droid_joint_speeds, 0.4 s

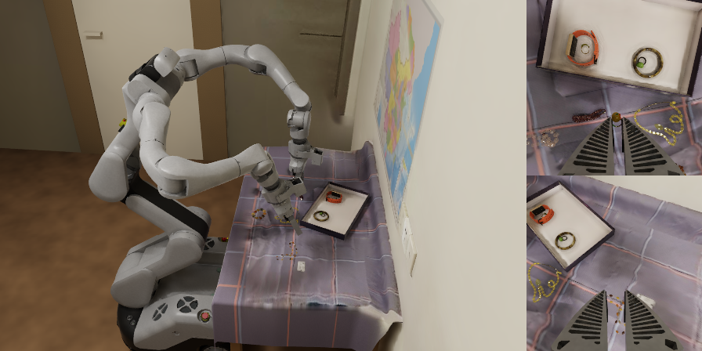R joints 21 -74 -79 -118 115 -56 -37, 518 -222 117, 37 16 -91, 41 -91 0, 29. L joints -49 22 123 -78 -164 43 50, 516 82 70, 4 0 -100, -18 -98 -1, 14. Camera 539 -1547 1255, -9 82 -56, 99 11 0

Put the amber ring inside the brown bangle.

[0.00, 0.00, 0.00, 0.00, 0.00, 0.00, 0.00, 0.75, 0.06, -0.20, -0.08, 0.11, 0.45, -0.06, -0.27, 0.92]
